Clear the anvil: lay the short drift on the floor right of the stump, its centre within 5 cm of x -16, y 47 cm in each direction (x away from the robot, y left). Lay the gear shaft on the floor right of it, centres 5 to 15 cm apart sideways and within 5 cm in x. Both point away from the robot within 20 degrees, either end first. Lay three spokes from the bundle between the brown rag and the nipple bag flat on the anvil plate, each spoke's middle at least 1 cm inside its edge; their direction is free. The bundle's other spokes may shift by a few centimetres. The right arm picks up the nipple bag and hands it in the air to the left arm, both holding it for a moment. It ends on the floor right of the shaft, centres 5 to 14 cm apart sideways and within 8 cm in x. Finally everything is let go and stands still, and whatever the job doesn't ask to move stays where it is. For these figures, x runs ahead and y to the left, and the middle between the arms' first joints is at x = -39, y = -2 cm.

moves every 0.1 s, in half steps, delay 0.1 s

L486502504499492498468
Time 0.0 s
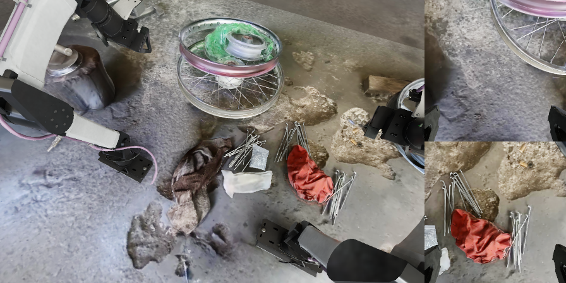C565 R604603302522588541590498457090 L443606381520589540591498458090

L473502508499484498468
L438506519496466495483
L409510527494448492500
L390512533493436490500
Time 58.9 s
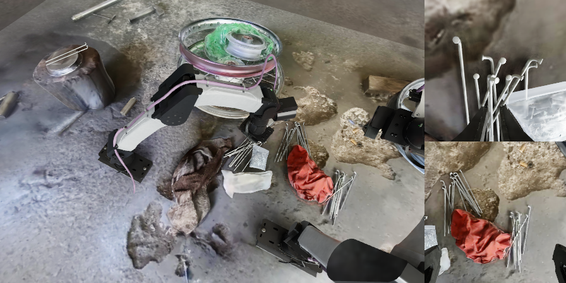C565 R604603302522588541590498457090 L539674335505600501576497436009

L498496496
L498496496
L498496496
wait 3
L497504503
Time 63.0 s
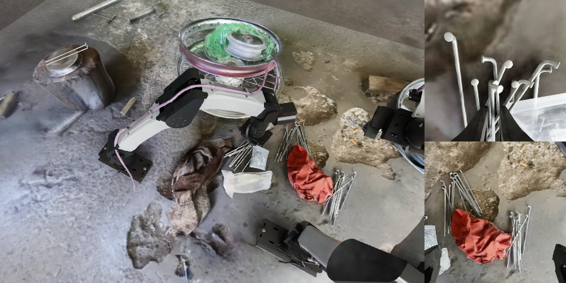C565 R604603302522588541590498457090 L538679334500600501577501436007

L500502500500500500495
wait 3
L500488500500500500506
L500474500
L498452501
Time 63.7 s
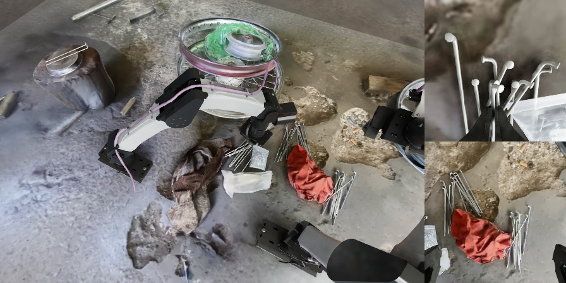C565 R604603302522588541590498457090 L538678334500600501577501436002

L492434501
L476402506
L461374511
L420364527499506503500
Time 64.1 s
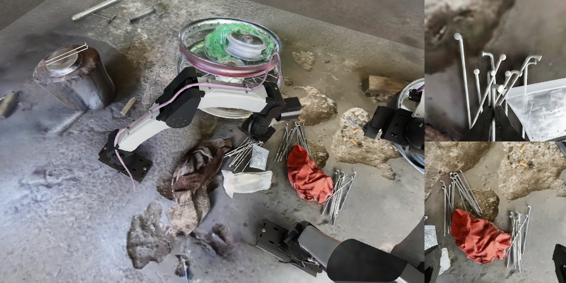C565 R604603302522588541590498457090 L539672334499600501577501436002

L384358539500510500500
L348372557499512498500
L335394567500514496500
L337420566500518496500
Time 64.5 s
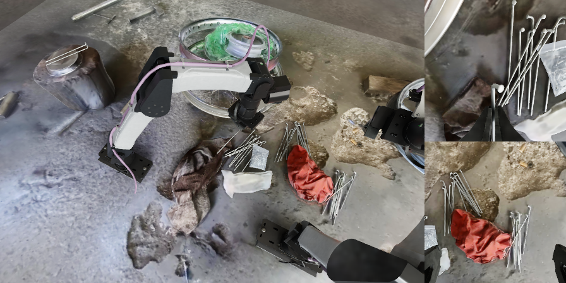C565 R604603302522588541590498457090 L522654339498600500575502434002

L344434563500522496500
L349438560501524493500
L347438559501526493500
L342438557502526495500
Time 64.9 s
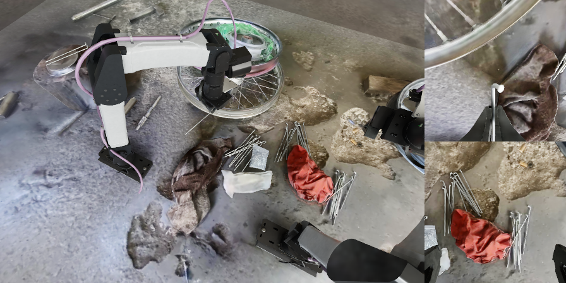C565 R604603302522588541590498457090 L497645351498600499572501430002

L339438552501526497500
L333444548500526500500
L331448542498526501500
L330452541498524501500
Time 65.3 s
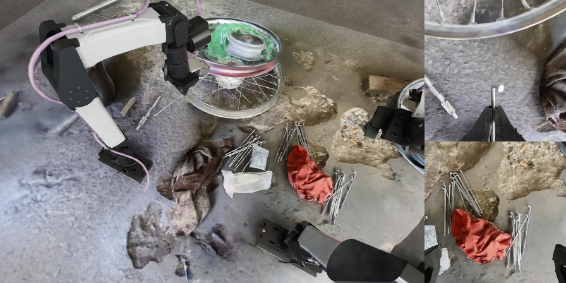C565 R604603302522588541590498457090 L472636363501600501569500427002

L330456536498524501500
L334458534500524500500
L337458533502526499500
L342454537506526499500
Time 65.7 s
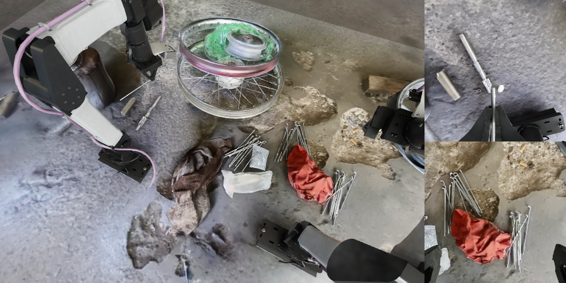C565 R604603302522588541590498457090 L445631373500600500568500427002

L346450542509524500500
L349454545510524502500
L351464549506524504500
L353476552506522504500
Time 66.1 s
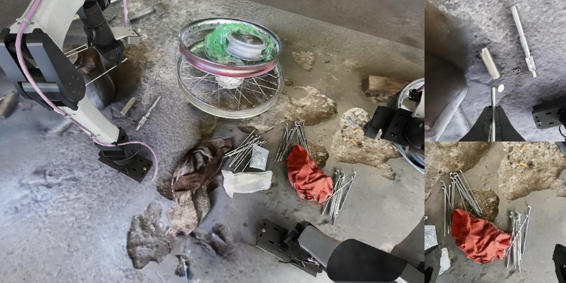C565 R604603302522588541590498457090 L417623383499600506567505426002

L352478557506520504500
L354482560510520507500
L356484566512518508500
L368492563512516508500
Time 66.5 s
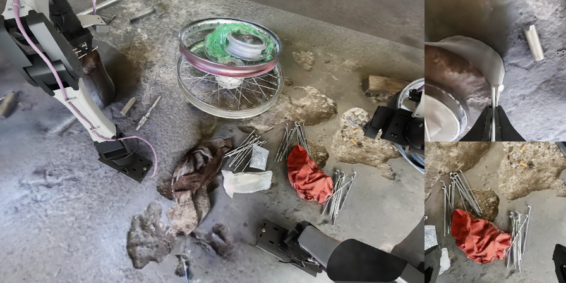C565 R604603302522588541590498457090 L391621394495599509565510425002

L376494561514516507500
L410514544511514504500
L441530530507512501500
L476536515504510498500
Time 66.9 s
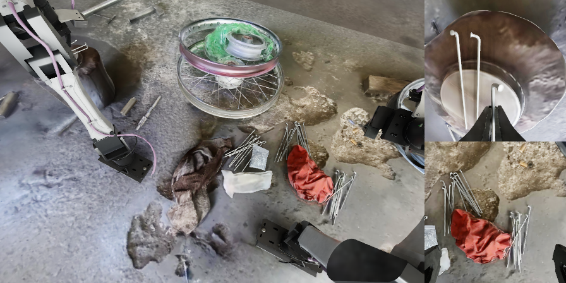C565 R604603302522588541590498457090 L371623403491599513562516423002

L493536510503508497500
L498536505502506495500
L499532503502504495500
L499528503505502496500
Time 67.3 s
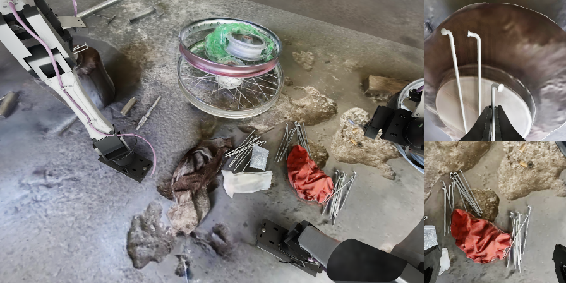C565 R604603302522588541590498457090 L370629404492599512560514421002

L501530502505502496500
L500526500505502496500
L499518503507502497500
L499506503508502499500
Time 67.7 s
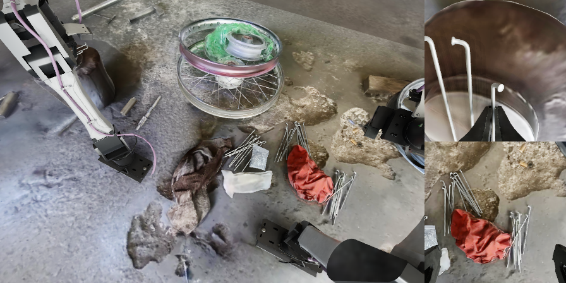C565 R604603302522588541590498457090 L370635404493599510560512421002

L501506502507502497500
L501504502507502497500
L501504502507502497500
L501504502507502497500
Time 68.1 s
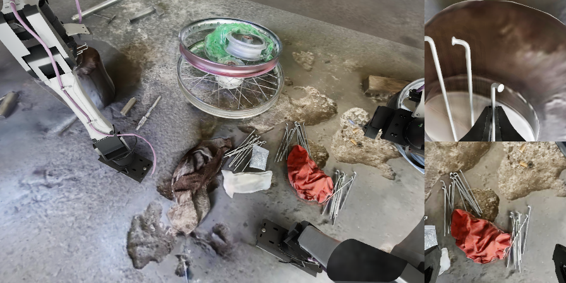C565 R604603302522588541590498457090 L370635404493599511560513421002

L501504502505500496500
L501504502505500496500
L501504502505500496500
L501504502505502496500
L501504502505502496500
L501504502505502496500
L501504502505500496500
L501504502505500496500
R486512504503498501478 L501504502505500496514
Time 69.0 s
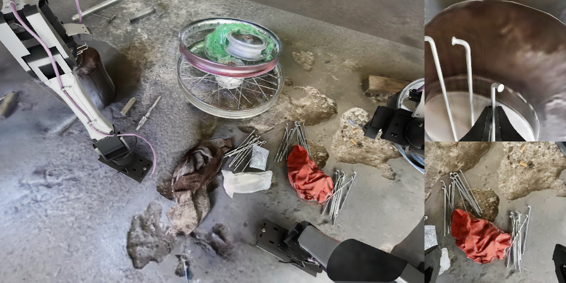C565 R604603302522588541590498457090 L370635404493599511559513421002

R473524508503496501478 L501504502505500496509
R437552517508490503488 L502488499505502496505
R411568526512486503500 L506470493502502495500
R397578530519486503500 L522446486502502495500
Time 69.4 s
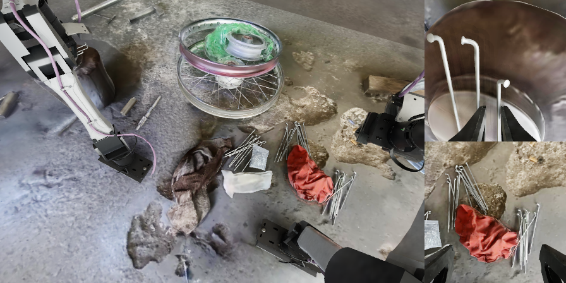C565 R597610303517589542592500462068 L369634405492599513559515421012

R399576538521488502500 L539424478
R404576545525490502500 L586432453499500494540
R406576550525492502500 L626438429499500494540
R408576550526494504500 L660440412502502490540
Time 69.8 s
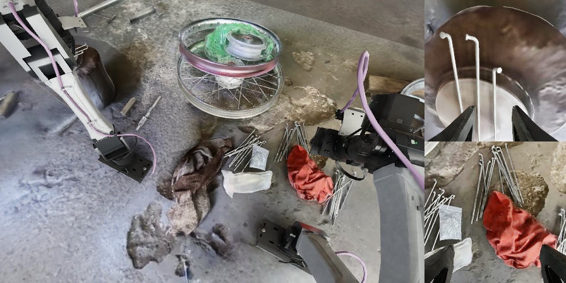C565 R578626305508588547597505475068 L373628403492599512559514421040

R407572552528494503500 L664438405506502489531
R408570554530496504500 L656452407508506479522
R405570557530496504500 L655470410507510466507
R419570554526498504500 L657482411506520449500
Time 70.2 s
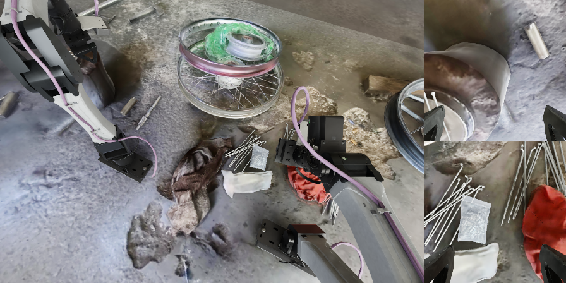C565 R560643309500586552599508487068 L398620390497599514555513417081

R429572551519500504500 L662484411507526438500
R456570539509506500500 L659486414508532429500
R471566528502506499500 L658486417506536425500
R489562516493508494500 L655484420507540422500
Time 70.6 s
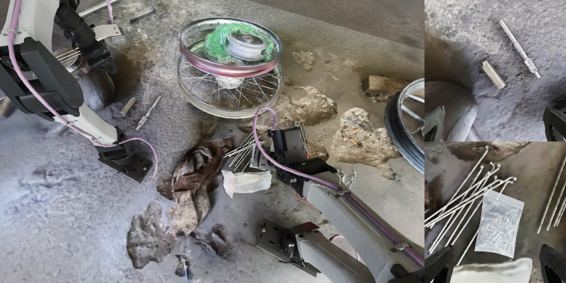C565 R548658312497585552599508493068 L420620378524596514547502412081

R500568504486506493500 L652484424506542421500
R504558498486506493500 L651480422504544420500
R507546495486504493500 L649476423504544420500
R505524498494504496500 L647472422502542420500
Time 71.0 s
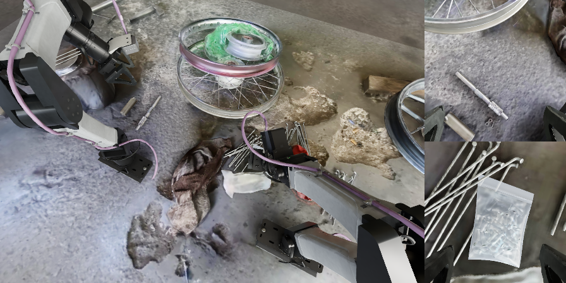C565 R547668312500590544599505491068 L440622367556582505526488404081

R504512500 L642470421502540420500
R503502503 L640466425504536420500
R503502503 L635464429504534420500
R504502500 L632462433504532420500
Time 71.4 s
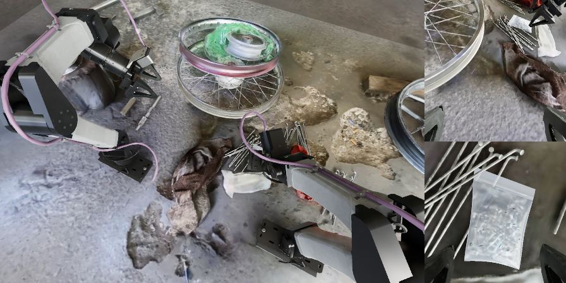C565 R547670312500591542599504490068 L461623354579560486499479402081

R504502500 L629460436503530418500
R504502500 L626458440502530416500
R504502500 L623454443501530414500
R504502500 L613444454502528420500
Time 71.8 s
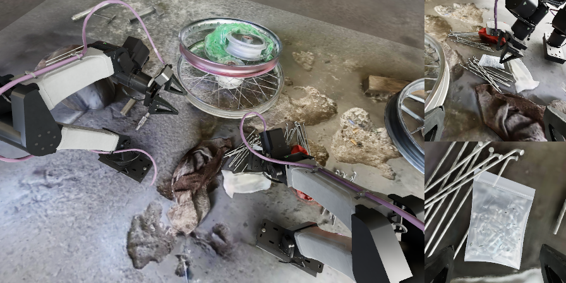C565 R547670312500591542599504490068 L481626342590533471476481405081

R503502501 L611440455504532420500
R503502501 L596442446505532428500
R502504499 L584440439505534432500
R501504497 L564442437506530440500
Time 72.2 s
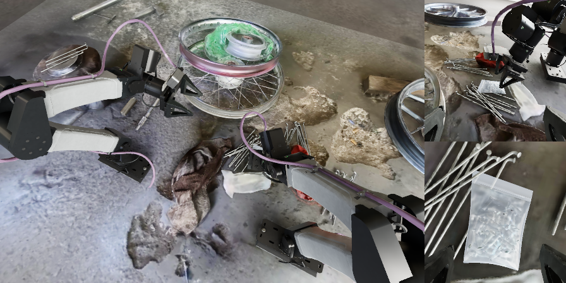C565 R548670312501590543599504489068 L492626342593517467470484406081

R501504497 L544438437508528448500
R501504497 L525436438510524454500
R501504497 L510438448512518462500
R501504497 L498442461513512470500
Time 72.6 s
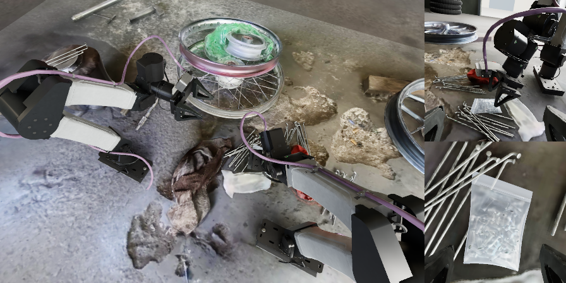C565 R548669312501590543599504489068 L499625338592504460461486409081

R501504497 L492450477514508476500
R501504497 L494466485512506484500
R501504497 L494480485509506490500
R499504498 L494488485506506493500
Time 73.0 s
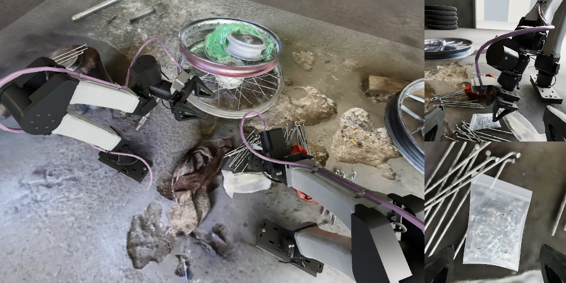C565 R548670312502590543599503489068 L499620336591497458458493410081

L494490485507504495500
L494492485507504495500
L492492486505504496500
L492492486505504496500
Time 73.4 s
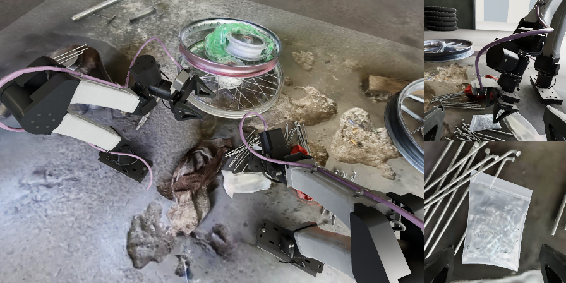C565 R548670312502590543599503489068 L499619336591496458458493410081

L492492486507504495500
L494492485507504495500
L494492485507504495500
L492492486507504495500
L492492486507504495500
L492492486507504495500
L494492485507504495500
L494492485507504495500
L494490487507504495500
L492490488507504495500
L492490488507504495500
L492490488507504495500
L493490490507504495500
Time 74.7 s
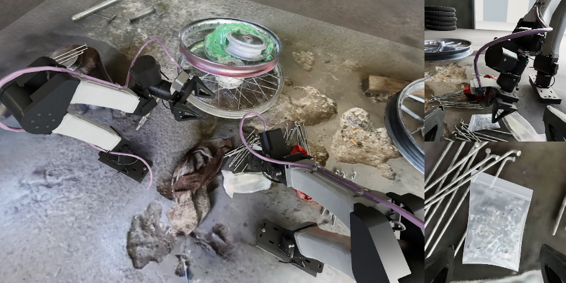C565 R548670312502590543599503489068 L499620336590497457457493410081

L495490489507504495500
R495502498 L495490489507502495500
R489504496497502499500 L493488490507502495500
R489508494496504500500 L494490492507502495500
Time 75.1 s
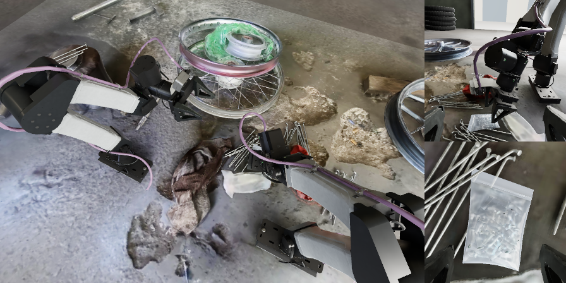C565 R547670312502590543599503489068 L499620335590497457457493410081

R489512494495506498500 L496490491507502495500
R492508497496506500500 L496490491505502496500
R497508497495504498500 L496490491505502496500
R502506499495504498500 L496492491505502496500
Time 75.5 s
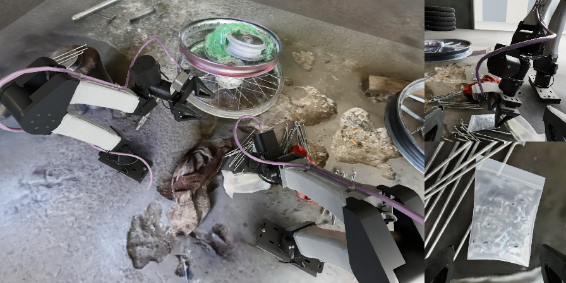C565 R545673310503592540599502488068 L499619335590497457457493410081

R502506499495504498500 L496490491507502495500
R501508497495502498500 L494490492507502495500
R501508497495502498500 L496490491507502495500
R502506499 L496490491505502496500
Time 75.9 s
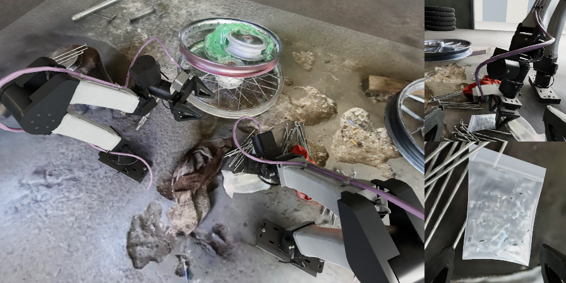C565 R545675309504593537599501487068 L499619335590497457457493410081

R501508497495500498500 L496492491505502496500
R503510497494500496500 L496490491505502496500
R503510497494500496500 L496490491507502495500
R503510497494500496500 L496490491507502495500
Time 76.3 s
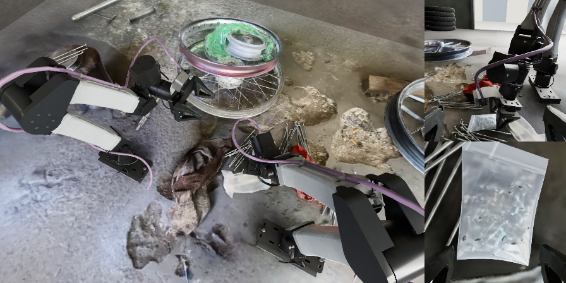C565 R546677308505594534599499486068 L499619335590497457457493410081

R503508497495500498500 L496490491507502495500
R503512497492500497500 L496490491505502496500
R500500500500500500500 L496490491505502496500
R500500500 L494492492505502496500
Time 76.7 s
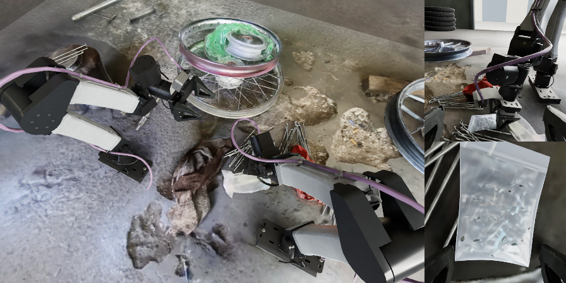C565 R546677308506594533599499487068 L499619335590496457457493410081

L495494493505502496500
L495494493505502496500
L497492493505502496500
L497494493
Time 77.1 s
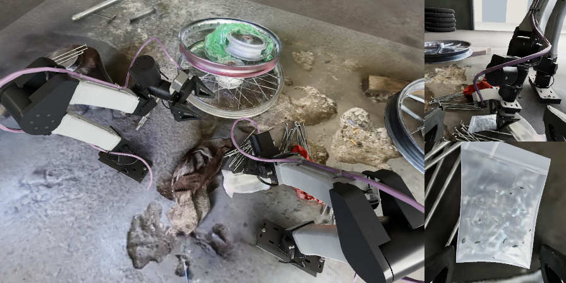C565 R546677308506594533599499487068 L499619335590496457457495410081

L497494493
L497494493
R501500497500500500460 L497494493
R501500497500500500460 L495494493
R501500497498500501460 L495494493
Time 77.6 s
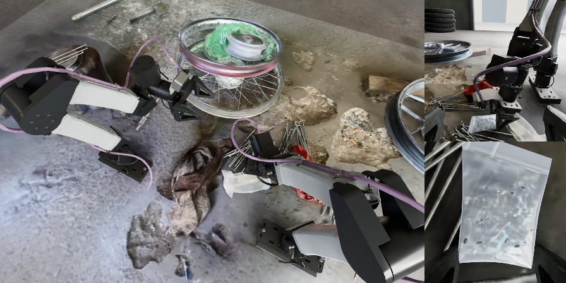C565 R546677309506594534599499487059 L499619335590496457457495410081

R500500496498500501460 L498496495
R500500496498500501460 L498496495
R505486496 L498496495
R507472497 L498496495
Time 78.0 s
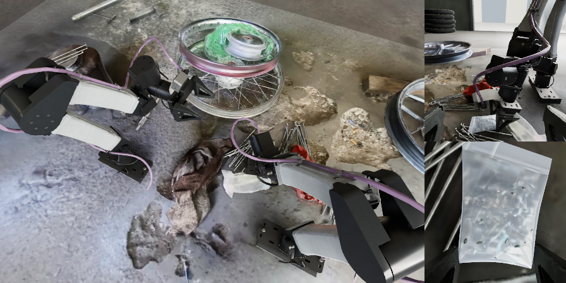C565 R546677309506594534599499487059 L499619335590496457456495410081

R507448497 L498496495
R504424500 L498496496
R494400511511492506490 L498496496
R489386516517484510490 L497496497
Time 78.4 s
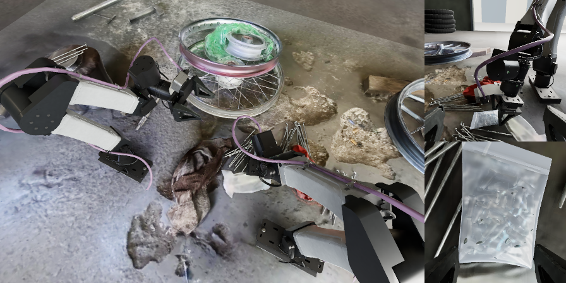C565 R546672307506594533599498487059 L499619335590496457456496410081

R480394513529470516490 L497496497
R472404515538458521490 L497496497
R462416519545446524490 L498496496
R459426520551440526490 L498496496
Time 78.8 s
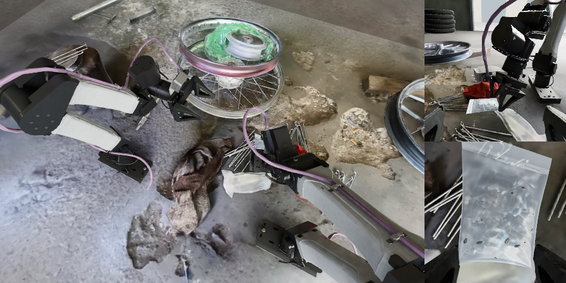C565 R544657308494588547600508498059 L499619335590496456456496410081

R450426526556436528490 L498496496
R445416533563434529490 L498496496
R438406538568432531490 L497498497
R436398537573430531490 L497496497
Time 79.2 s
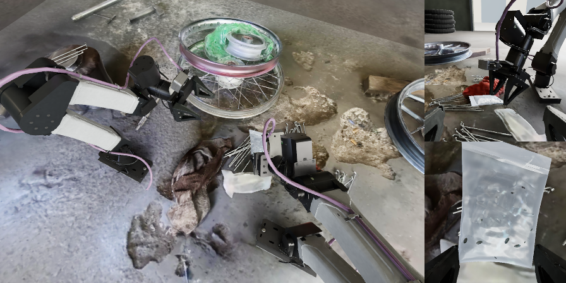C565 R542652309471575560595518524058 L499619335590496456456496410081

R435392536576428532490 L498498496
R435386531580428532490 L498496496
R434382529583426533490 L499496498
R434382525583426533490 L498496496
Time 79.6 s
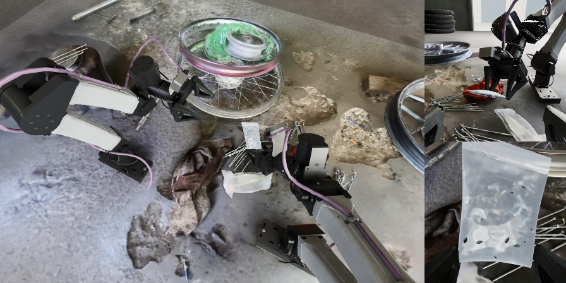C565 R536644314444551565582522553058 L499619334590496456456496410081

R429382523582430532490 L499496498
R426380522584432531490 L499496498
R421388524577442525490 L499498498
R417396524566452521490 L499498498
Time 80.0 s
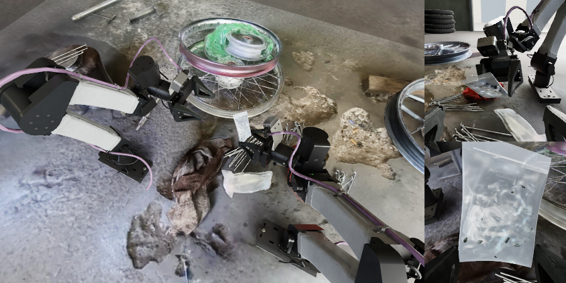C565 R528637320421524557561517577058 L499619334590496456456496410081

R426406520555466515490 L499496498
R443412523546480510490 L499498498
R469426518536490506490
R487444515526494504490
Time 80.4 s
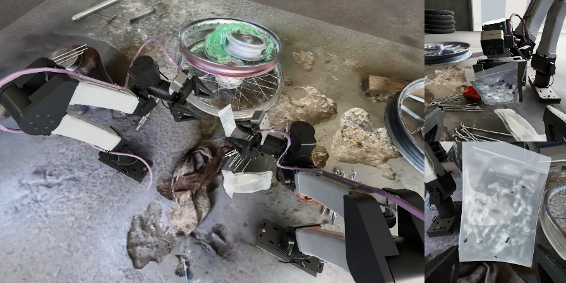C565 R517631322412510546547507588058 L499619334590496456456496410081

R498456514519498504490
R499462512517498503490
R499466512514498502490
R499468512514498502490
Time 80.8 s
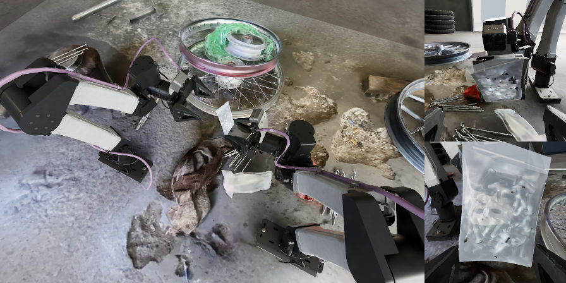C565 R516629323411508545546504589058 L499618334590496456456496410081

R499468512514498502490
R499468512514498502490
R498468510514498502490
R498468510514498502490
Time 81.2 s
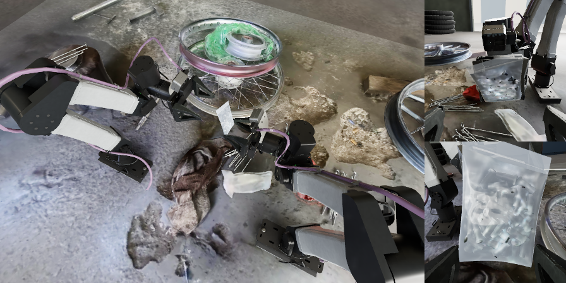C565 R516629323411507545546504589058 L499618334590496456456496410081

R498468510514498502490
R498468510513498501490
R498470510513498501490
R498470510513498501490
R498470510513498501490
R498470510513498501490
R498470510512498501490
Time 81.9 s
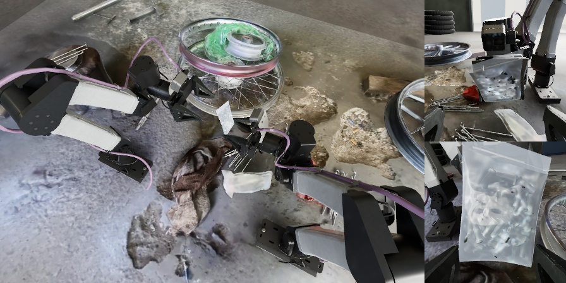C565 R516629323411507545546504589058 L499618334590496456456497410081

R499472507512498501490
R500482504509498500490
R500486500507498501490
R500486500507498501490
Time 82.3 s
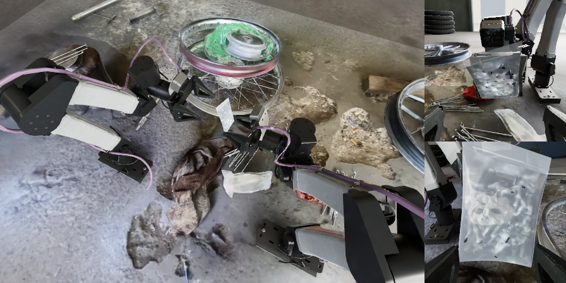C565 R516627324411506546546502589058 L499618334590496456456497410081

R500486500507498501490
R500486500507498501490
R500486500507498501490
R500488500507498501490
R500490500
R500492500
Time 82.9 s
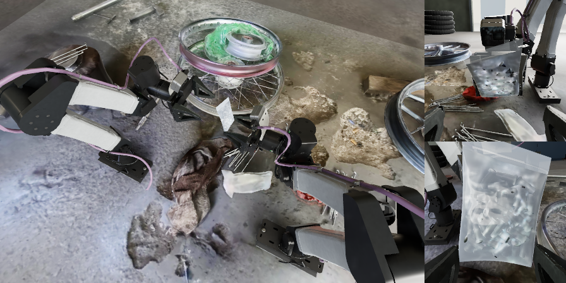C565 R516626324411505546546501589058 L499618334590496456456497410081

R500494500
R500494500
R500494500
R500496500
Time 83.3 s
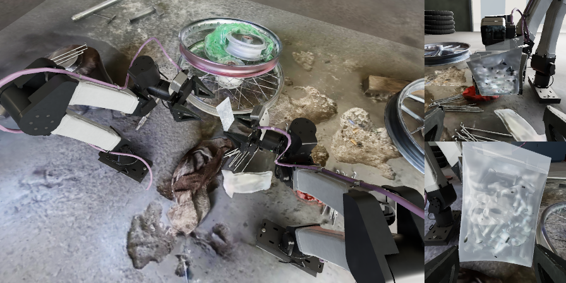C565 R516626324411504546546500589058 L499618334590496456456497410081

R500496500 L514500492
R500496500 L530500484
R500496500 L552500475
R500496500 L572498479500494500500
L575498491500490500500
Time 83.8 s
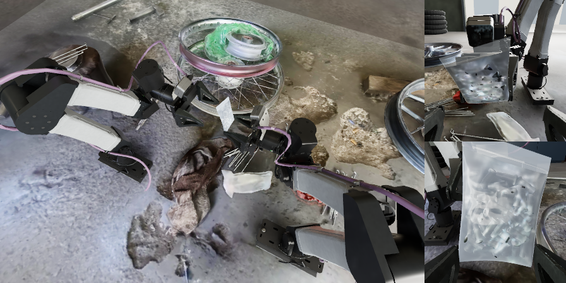C565 R516626324411504545546500589058 L502618328587495451451496413081

L568498505501486502500
L554498513501486502500
L547498512502486499500
L535498511502490499500
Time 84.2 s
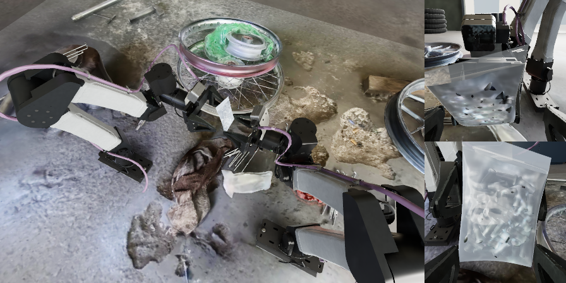C565 R516625324411503545545499589058 L510618324588496452452495412081

L526500515502492499500
L519494518504492498460
L516494517504492498460
L513494514504496498460
